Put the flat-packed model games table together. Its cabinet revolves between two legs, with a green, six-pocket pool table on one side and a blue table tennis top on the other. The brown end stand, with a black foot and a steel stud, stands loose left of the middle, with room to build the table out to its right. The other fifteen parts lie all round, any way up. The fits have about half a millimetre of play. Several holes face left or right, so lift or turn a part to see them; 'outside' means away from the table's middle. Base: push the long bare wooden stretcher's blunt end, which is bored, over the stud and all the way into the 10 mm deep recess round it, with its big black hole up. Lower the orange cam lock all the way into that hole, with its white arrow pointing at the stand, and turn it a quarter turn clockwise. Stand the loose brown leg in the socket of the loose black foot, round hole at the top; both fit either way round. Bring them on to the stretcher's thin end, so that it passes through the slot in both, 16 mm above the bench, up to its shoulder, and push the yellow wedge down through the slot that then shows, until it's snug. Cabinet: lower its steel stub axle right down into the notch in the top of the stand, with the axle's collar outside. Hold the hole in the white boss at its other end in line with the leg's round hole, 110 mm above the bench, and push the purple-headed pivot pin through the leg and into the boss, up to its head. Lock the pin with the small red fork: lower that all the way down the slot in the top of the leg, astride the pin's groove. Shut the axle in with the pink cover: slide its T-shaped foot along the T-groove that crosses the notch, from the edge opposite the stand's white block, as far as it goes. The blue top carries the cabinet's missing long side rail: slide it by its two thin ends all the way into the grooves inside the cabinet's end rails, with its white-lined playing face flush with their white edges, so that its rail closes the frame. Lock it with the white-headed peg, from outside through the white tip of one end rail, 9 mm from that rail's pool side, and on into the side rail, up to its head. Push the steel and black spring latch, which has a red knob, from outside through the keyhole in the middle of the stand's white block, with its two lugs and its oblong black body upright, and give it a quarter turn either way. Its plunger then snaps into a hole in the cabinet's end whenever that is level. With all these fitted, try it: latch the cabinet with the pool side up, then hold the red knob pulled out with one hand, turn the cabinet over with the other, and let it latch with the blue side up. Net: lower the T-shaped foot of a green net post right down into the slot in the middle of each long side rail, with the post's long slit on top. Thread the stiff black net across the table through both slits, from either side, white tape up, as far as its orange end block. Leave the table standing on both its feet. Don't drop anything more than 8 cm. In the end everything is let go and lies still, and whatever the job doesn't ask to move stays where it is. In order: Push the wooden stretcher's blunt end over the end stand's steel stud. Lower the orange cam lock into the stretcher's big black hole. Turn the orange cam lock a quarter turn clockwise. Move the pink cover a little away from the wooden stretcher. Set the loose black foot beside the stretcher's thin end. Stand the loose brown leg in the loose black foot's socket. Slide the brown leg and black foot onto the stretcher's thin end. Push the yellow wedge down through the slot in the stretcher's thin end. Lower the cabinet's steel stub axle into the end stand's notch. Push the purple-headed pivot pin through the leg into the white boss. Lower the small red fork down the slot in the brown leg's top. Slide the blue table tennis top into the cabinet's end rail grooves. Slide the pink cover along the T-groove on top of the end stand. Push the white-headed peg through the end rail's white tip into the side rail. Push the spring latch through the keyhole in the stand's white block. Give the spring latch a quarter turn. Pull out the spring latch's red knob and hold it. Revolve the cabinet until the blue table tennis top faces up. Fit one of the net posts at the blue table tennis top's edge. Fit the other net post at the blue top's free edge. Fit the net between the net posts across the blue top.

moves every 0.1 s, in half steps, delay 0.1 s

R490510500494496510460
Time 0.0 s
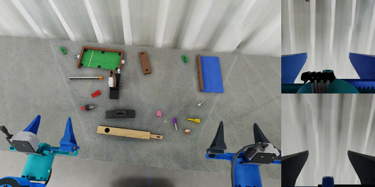C568 R562617277509504600400501509084 L440620282509509599401505509084

R478520503491492522460
R464534504482488539470
R458540504478488547489
R446548504471488559500
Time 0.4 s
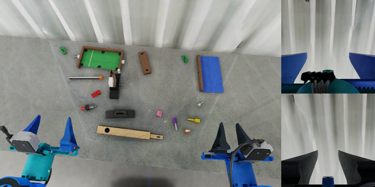C568 R557623277501513599401486503042 L440620282509509599401505509084

R438550507465488568500
R436550507461494572500
R432546509459496572500
R430546511457502570500
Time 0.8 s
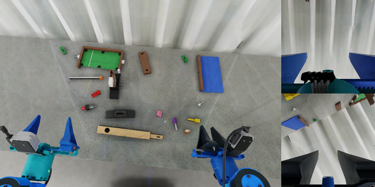C568 R546636278485537592414450506040 L440620282509509599401505509084

R431544513455506568500
R431544513451510564500
R429544513449512562500
R427548513445518558500
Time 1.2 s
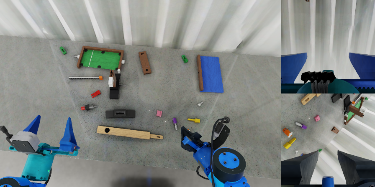C568 R533649278468558575439427531040 L440620282509509599401505509084

R427550513440520553500
R429552513438524547500
R428556509434526543500
R430560507429530535500
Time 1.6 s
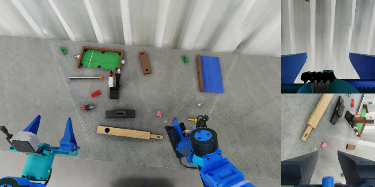C568 R520660280456573553468432566040 L440620282509509599401505509084

R430562505427534531500
R436564501427536523500
R438564499429536517500
R450554496438530509500
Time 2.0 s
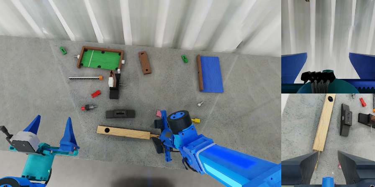C568 R507672282450582527493465593040 L440620282509509599401505509084

R460548494446526504500
R470538493456522500500
R476532493464520500500
R488522493478512499500
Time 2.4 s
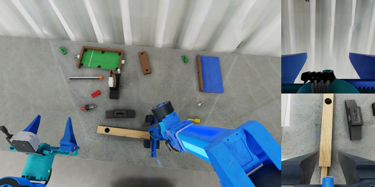C568 R499679282449586510509494599040 L440620282509509599401505509084

R498514492488506499500
R502508494494502496500
R502506494
R502506496
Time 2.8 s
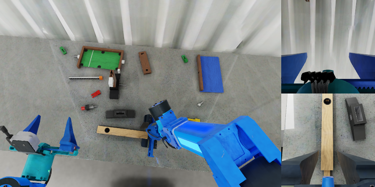C568 R498680282450586506512500599040 L440620282509509599401505509084

R502506498
R502504498
hold
hold
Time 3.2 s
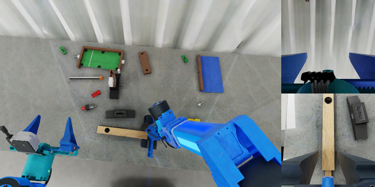C568 R498681281450587505512501599040 L440620282509509599401505509084

hold
R496510500
R492518500
R488520503
R488514507
R488512507
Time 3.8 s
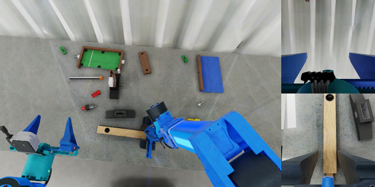C568 R496685281451587504512502599040 L440620282509509599401505509084

R490510506
R492510504
R492512504
R492510504
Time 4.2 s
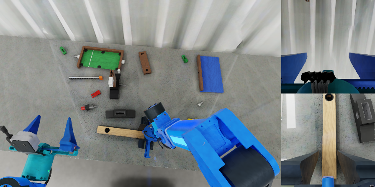C568 R495687281451587504512502599040 L440620282509509599401505509084

R494506504
R498502502
hold
hold
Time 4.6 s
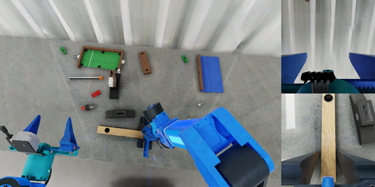C568 R494687281450587505512501599040 L440620282509509599401505509084

R500502500500500500476
R500502500500500500476
R502502500500502500487
R502502500500502500490
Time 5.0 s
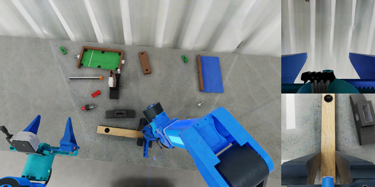C568 R494687281450586505512501599027 L440620282509509599401505509084

R502502500500500500490
R502502500500500500490
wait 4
R502482500
R502464500
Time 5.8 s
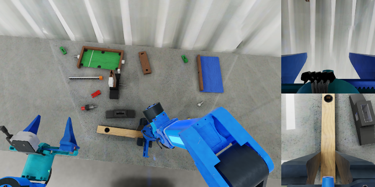C568 R494687281450586505513501599027 L440620282509509599401505509084

R516442497
R524430497
R539438512500496502490
R543452530498494500490
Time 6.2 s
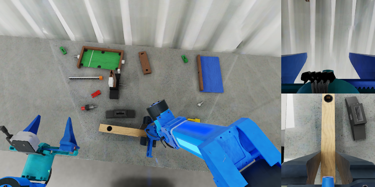C568 R499679282452587506513501599027 L440620282509509599401505509084

R546456542500494500490
R525466527500494504490
R521474531500492504490
R524478547500492504490
